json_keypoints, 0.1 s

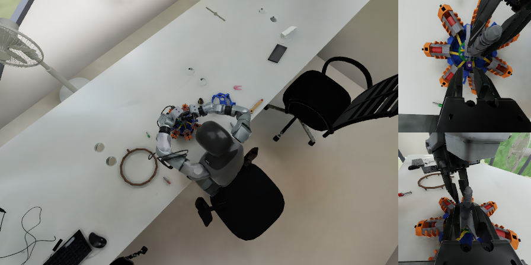R 323 -31 127, 46 85 -26, 88 -48 -1, 17. L 331 12 110, 1 -38 -92, -100 -8 2, 18. Camera -76 196 1235, 23 -20 -95, -68 -74 -1
{"right": {"points": [268.2, -132.7, 157.6, 307.3, -21.9, 127.0, 339.6, -39.5, 126.7]}, "left": {"points": [329.9, 58.0, 221.0, 312.7, 10.5, 110.5, 350.3, 13.6, 109.8]}}

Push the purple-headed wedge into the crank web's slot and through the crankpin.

{"right": {"points": [268.2, -132.6, 157.6, 314.7, -25.9, 126.9, 332.2, -35.5, 126.7]}, "left": {"points": [329.8, 58.1, 220.9, 312.6, 10.7, 110.5, 349.7, 13.7, 109.7]}}
